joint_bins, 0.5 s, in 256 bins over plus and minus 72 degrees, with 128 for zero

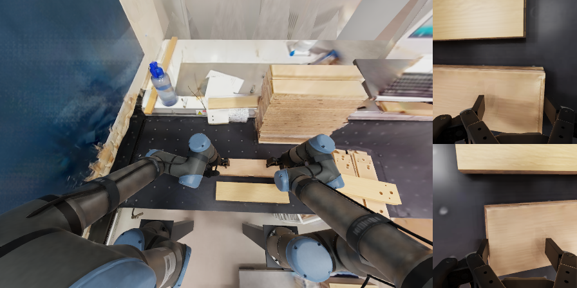R joints -79 -89 -142 -36 104 -169, 365 -297 48, 0 25 -97, 2 97 25, 73. L joints -105 -97 -134 -36 76 164, 355 3 46, 0 -25 -97, 1 97 -25, 76. Camera 116 -3 811, 44 3 -90, 4 -100 -1

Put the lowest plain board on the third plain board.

126 127 128 128 128 126 211 130 128 127 128 128 130 217
